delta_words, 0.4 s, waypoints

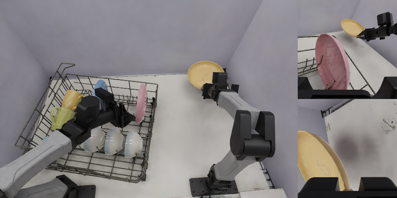R 286 737 579, 17 72 68, -9 70 -71, 6. L -82 646 361, 74 35 57, 67 -37 -64, 44. Camera 844, 0 82 57, 100 0 0

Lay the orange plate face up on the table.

R right 6 down 32 near 10 tipnear 5 cw 2 tipleft 6 close 6 L right 0 tipaway 0 close 1
